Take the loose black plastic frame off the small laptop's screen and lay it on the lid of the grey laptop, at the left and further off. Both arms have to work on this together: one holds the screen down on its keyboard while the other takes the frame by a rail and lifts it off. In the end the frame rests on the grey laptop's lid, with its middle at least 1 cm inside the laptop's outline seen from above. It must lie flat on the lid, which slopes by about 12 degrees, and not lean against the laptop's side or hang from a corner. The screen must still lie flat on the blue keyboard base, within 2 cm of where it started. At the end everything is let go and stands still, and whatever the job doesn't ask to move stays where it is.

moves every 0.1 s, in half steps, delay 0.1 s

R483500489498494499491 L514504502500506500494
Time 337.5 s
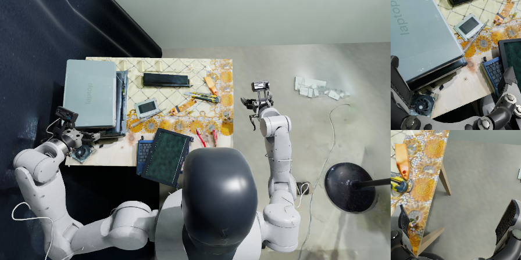C572 R570748376487557581599501515121e596764268 L399717328533559574592497462121e384730221

R465500477499488498491 L529510502500512500494
R437502460497478495475 L549520502495512503484
R416506446493470494480e533488493 L562526502493510504487e492476493
R402504436493466494466e542480498 L573534499483508509479e484458499
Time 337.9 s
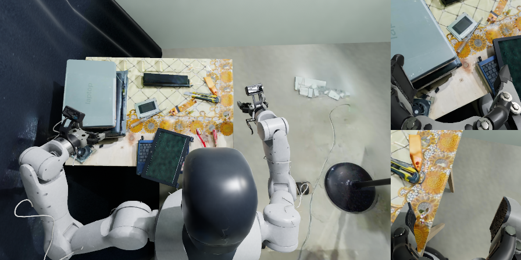C572 R560749370479559578596500526101e597764268 L406719328537560571590497456108e384728222

R405504432495464490476 L575542493473506513485
R398504430494462492464 L577542485473508515477
R396504429494462492475e513480519 L575544480473506515484
R394502429496462493464e517474526 L572546475474504517477
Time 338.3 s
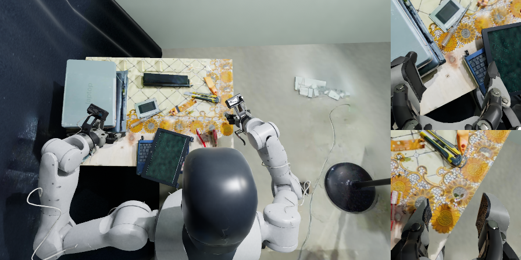C572 R536750353460565564584498554053e601761270 L422727326533576557589496454077e380718226

R403504432497464491475 L571550471474504517484
R398506428494464492466 L564554467472502517477
R392504428493462494478e491470543 L559556463472500517484
R396506429494462492481e486468548 L554558458472500517488
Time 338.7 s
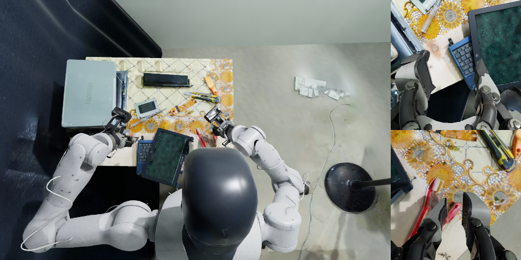C572 R518752340450570551569497572014e600757275 L434736321524587543589497455053e378708233

R399508432496462493491 L549560454472498517495
R396512429495462494500 L541564454473496515500
R394514429493462494500e455474547 L535568452473496515500
R394520429494462492500e452468548 L526572454473494515500
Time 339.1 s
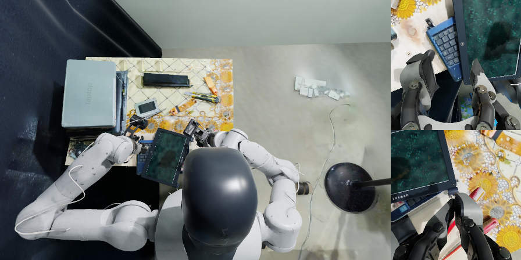C572 R497755326442574533547498588000e593753283 L443748313513596526591499459045e378698243

R398524436496462493500 L520574454473494515500
R410528446493468494500 L512566460476492512500
R425530459495476496500e460474530 L505558468478490510500
R447528476499486498500e484470525 L500544479483488508500
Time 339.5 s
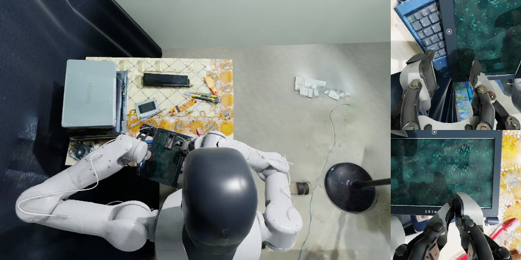C572 R478760313439578515524500597000e583750290 L447762304503599510594500466045e380690253

R473530494 L498532487488488505500
R485516500 L498516493493494502500
R494504498e503492505 L499506496
Re505490506
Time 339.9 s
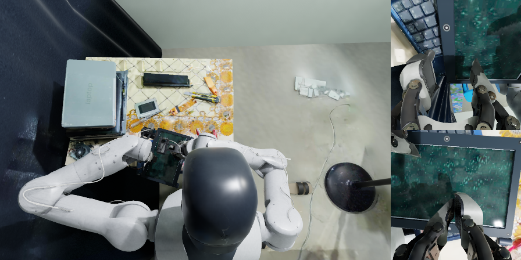C572 R472765311440579513520500598000e581747293 L446767302500600503596501472045e382688258

hold
hold
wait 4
R492518491 L492518491
R486536485 L484534483
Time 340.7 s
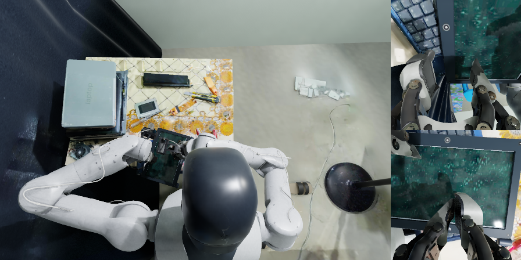C572 R472765312440579513521499598000e581746293 L446768302500600502596501472045e382688258

R490540485 L489534486
R496532493e513486506 L497528495
R499520498e517476513 L500518500
R507514506 L500512500
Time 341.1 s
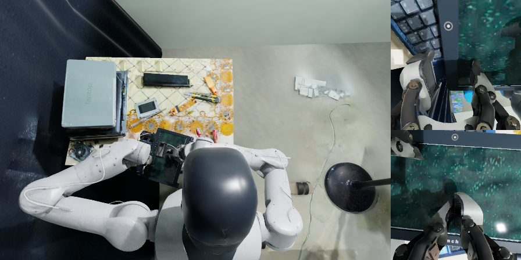C572 R470771309439579512520500598000e582746293 L444774300500600502596500472045e381691256

R503506503 L499506502
R502506501 L499504502
R500506500 L499504502502500501460
R500504500e505488506 L499504502502500501460e502490501
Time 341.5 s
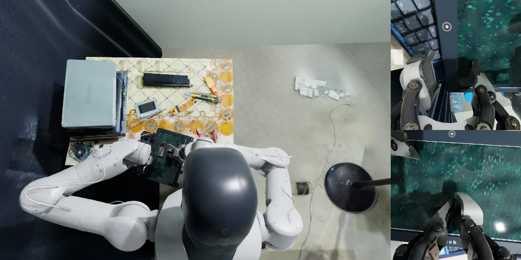C572 R470772310440579513521500598000e583744294 L445774300500600502596500471039e381691256

R502504501e505488506 L495506503502498501469e502490501
R504506501 L498504499500500500485
R504504501 L498504499500500500485
R502504501 L499506498500500500485
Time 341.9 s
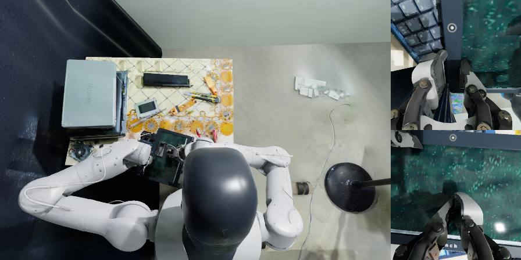C572 R470772309439579513520500598000e583743295 L445774300500600503596501472016e381689256

R502504501 L499496498
R502504501 L498488499
R502506501 L504472499
R502506501 L510460501
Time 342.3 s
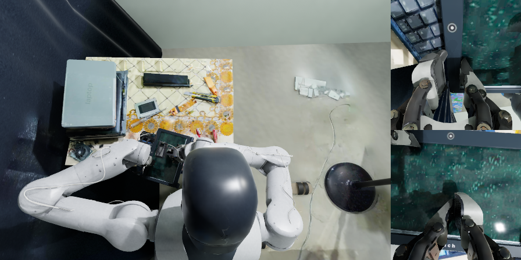C572 R470772309439579513520500598000e583743295 L444773299500600502596501472016e381689256

R502504501e506484508 L514460502
R502504501e508482509 L514466502
R504504501 L508480502
R504504501 L503492503
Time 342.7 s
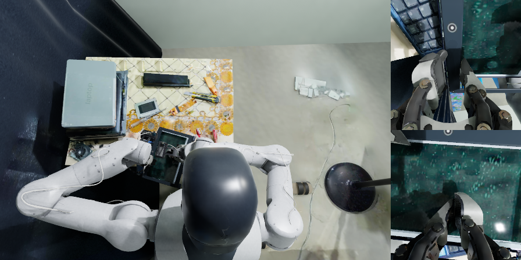C572 R470772309439579513520500598000e584741296 L447766299500600502596500472016e381687256

R504504501 Le502490501
R504504501 Le502490501
R504504501
R502504501
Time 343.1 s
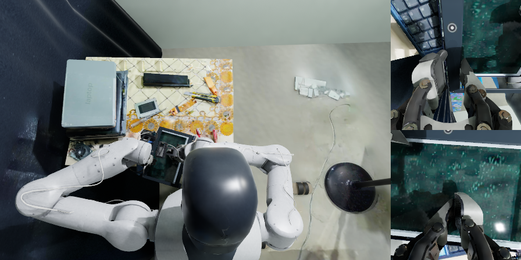C572 R470772310439579513520500598000e584741296 L447766299500600502596501472016e382686256

R502504501
R502504501
R502504501
R502504501
R502504501
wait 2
R502478501
R502452501
R498410501
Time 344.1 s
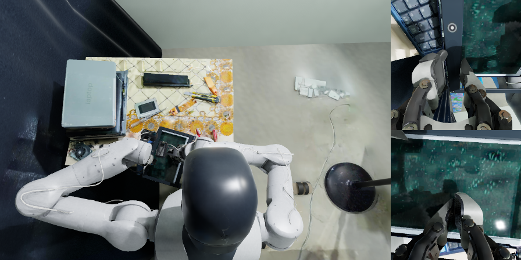C572 R471771310441580512521500598000e584739297 L447766299500600503596501472016e382686256

R494382498
R523384515505506506500e520430525 L489490501
R552396530504512507500e552426515 L478480504e495498475
R579422559505518504500 L464456510e491504462
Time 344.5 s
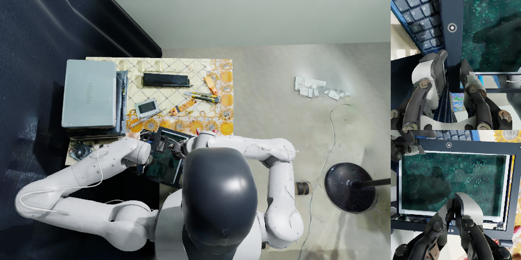C572 R477750312441579514525502597000e587729300 L445764299500600503596501471016e381686253

R589442572505522504500 L452436513
R592462577503524505500 L445416532503492503490
R591472579503524505500e579468471 L440404541503486505490
R577482571503522503500e568464474 L428406554504484507490
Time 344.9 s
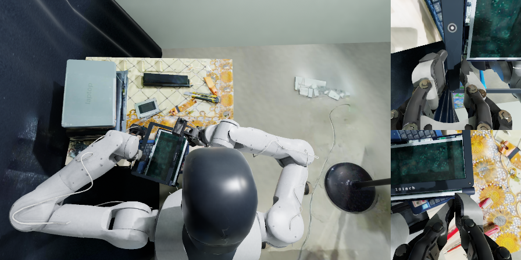C572 R493742325442578523538501592000e600724297 L436751302499600501596501473016e380684247

R569486564504520501500 L419414562503482509490
R546490543501512502500 L416430565502482509490e537418496
R530490532503508503500 L411440569502484509490e539428508
R512494514e517480492 L406452572499482510490
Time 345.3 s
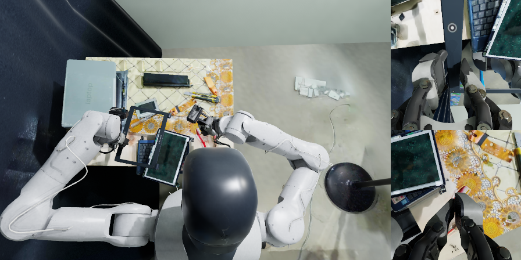C572 R505741336445577531549500587000e609719293 L420735314493600502598507483016e386668245

R503494505e511476497 L406462572499482510490
R499494502 L406474572500484508490
R496492499 L403480573500484508490e540466554
R496494499 L401488573500484508490e548468564
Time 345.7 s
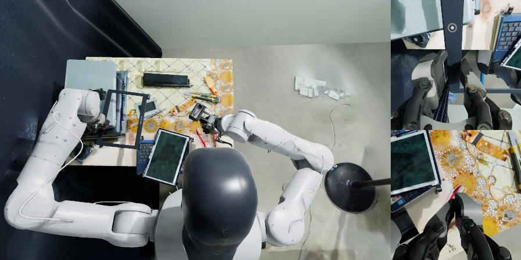C572 R507741338445577532550500586000e611717292 L401727330487599501599513493016e393660252

R496494499 L397492574499482510490
R494494498e504482501 L397502572497482510490
R494494498e504480501 L399508572498484508490
R498492499 L415514560498488506490e537530586
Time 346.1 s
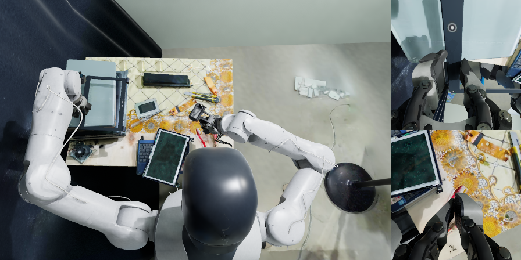C572 R506741337445577532550500586000e612716292 L381725345481598500598519504016e401658267

R496492499 L429518548499492504490e534536577
R494494498 L444514533499496504490
R494494498 L458514521
R494494498 L482508511
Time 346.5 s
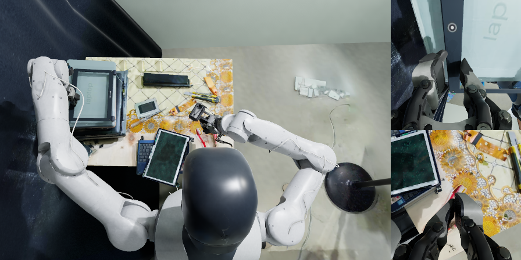C572 R507741338445577532550500586000e612714292 L368728354480598499598520507016e406665281

R494494498 L495504503
R494494498e502490501
R497494497e502490501
hold
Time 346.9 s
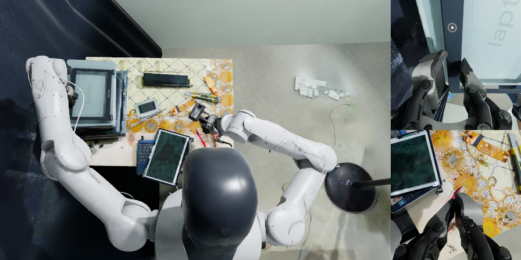C572 R506740337444577532550500587000e612714292 L366728355479598499598521508016e407667283

hold
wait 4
L489506503
L480512503
L479514502
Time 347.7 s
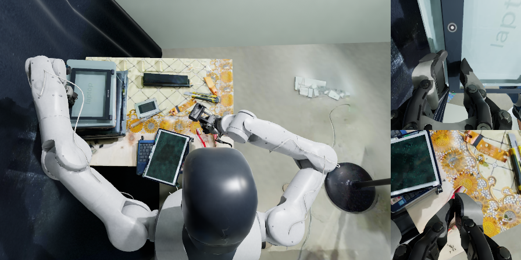C572 R506740337444577532550500587000e613713292 L365729355479598499598521507016e407668284

L482512503
L487510500
L494510500
L498510499e509494505
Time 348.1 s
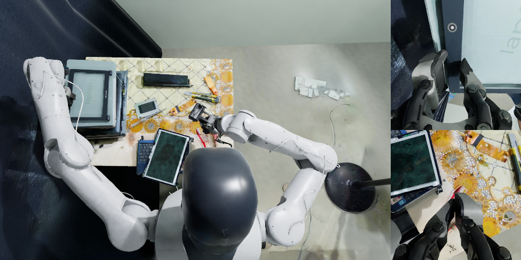C572 R506740337444577532550500587000e613713292 L362731356479598498598521508016e407671286

L500512500e512492503
L493506496
L496506499
L498506499
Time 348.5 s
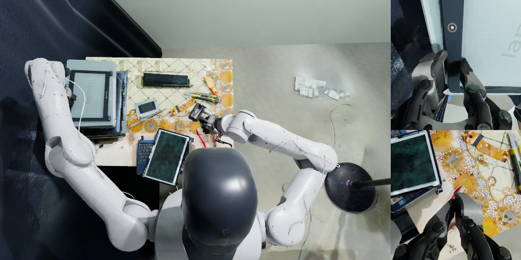C572 R506740337444577532550500587000e613713292 L362733356480598499598520508016e408670286

L498506499
hold
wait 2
L499502498500498500529
L499502498500500500529
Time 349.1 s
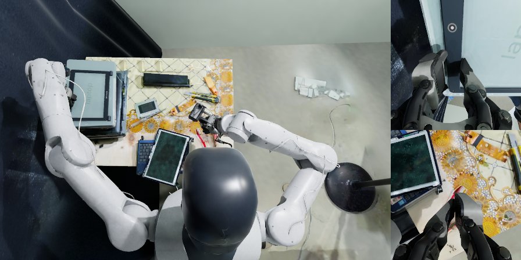C572 R506740337444577532550500587000e613713292 L362734356480598499598520508021e408670286

L498500499499500502522
L496500499499500502506
hold
hold
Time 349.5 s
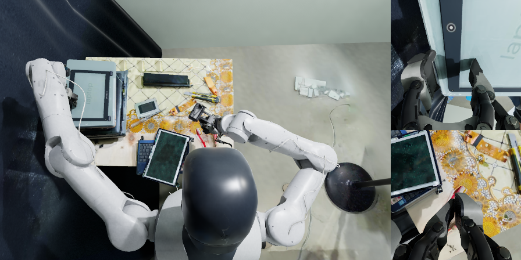C572 R506740337444577532550500587000e613713292 L362734356480598499598520508042e408670286

hold
L501486498
L504472499
L516448496
L525432493
L532432482
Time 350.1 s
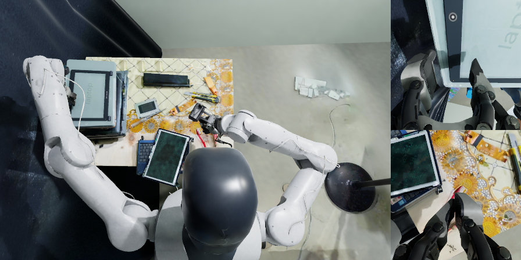C572 R506740337444577532550500587000e613713292 L364727355479598498597521508043e409667285

L533438474
L528452475e519450470
L523462478
L510480486
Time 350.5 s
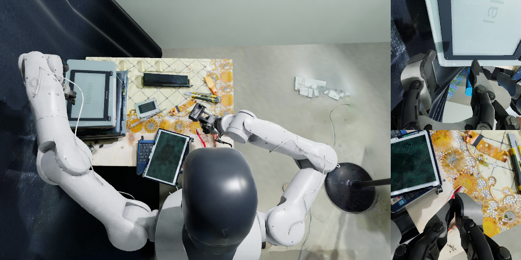C572 R506740337444577532550500587000e613713292 L370716350479598498598521508043e411658279

L505492497
hold
hold
L500496500
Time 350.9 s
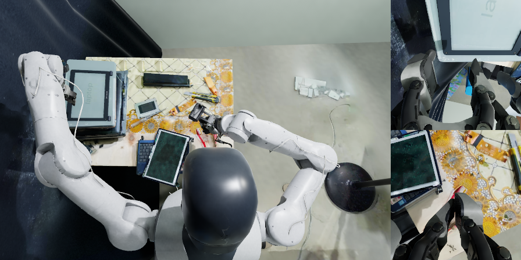C572 R506740337444577532550500587000e613713292 L371716349479598498598521507043e412656277

L500496500
hold
hold
hold
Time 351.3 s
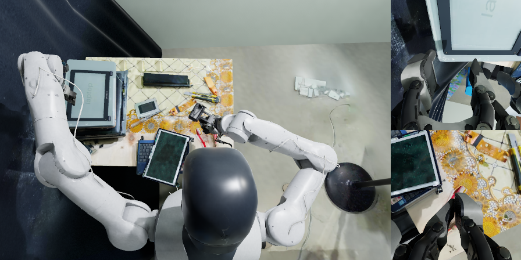C572 R506740337444577532550500587000e613713292 L371715349479598498598521508043e412656277

hold
hold
hold
hold
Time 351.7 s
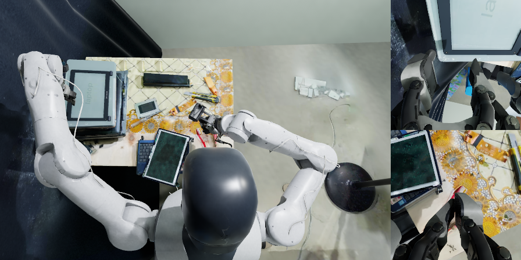C572 R506740337444577532550500587000e613713292 L371715349479598499598521508043e412656277

hold
hold
hold
hold
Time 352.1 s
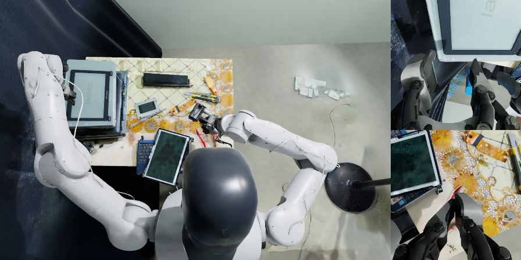C572 R506740337444577532550500587000e613713292 L371715349479598499598521508043e412656277

done
